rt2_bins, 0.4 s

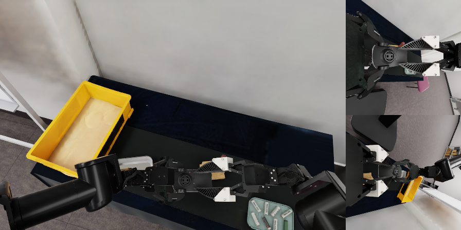R 447 20 248, -7 76 -65, 92 29 25, 46. L 446 61 200, 38 -65 -66, -93 -29 -24, 81. Camera 179 20 1058, 51 17 -84, 31 -95 0

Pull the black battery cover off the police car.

0 128 128 128 128 128 128 253 128 128 128 128 128 128 0
